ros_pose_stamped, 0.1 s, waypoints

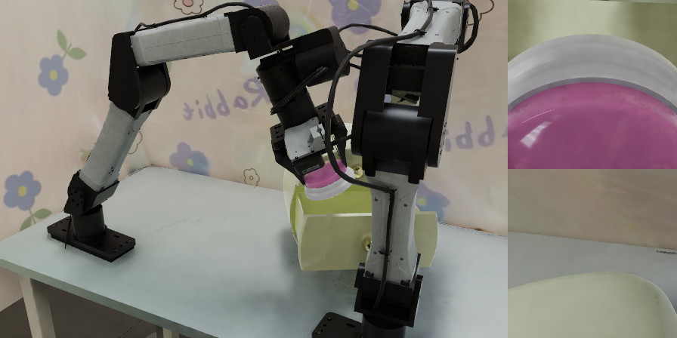R 309 -203 312, 57 49 -66, 37 -87 -32, 0. L 101 -156 238, 29 -32 -90, -48 77 -43, 69. Camera -587 -455 549, 78 49 -39, 53 -85 0
right_pose: {position: {x: 0.3087, y: -0.2029, z: 0.3124}, orientation: {x: -0.903, y: -0.116, z: -0.346, w: 0.224}}
right_gripper: {position: 0.0000}
left_pose: {position: {x: 0.1011, y: -0.1563, z: 0.2385}, orientation: {x: -0.277, y: 0.935, z: -0.200, w: 0.095}}
left_gripper: {position: 0.0694}

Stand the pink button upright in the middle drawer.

right_pose: {position: {x: 0.3091, y: -0.2033, z: 0.3123}, orientation: {x: -0.903, y: -0.116, z: -0.347, w: 0.226}}
left_pose: {position: {x: 0.1062, y: -0.1602, z: 0.2261}, orientation: {x: -0.277, y: 0.934, z: -0.202, w: 0.098}}
left_gripper: {position: 0.0626}
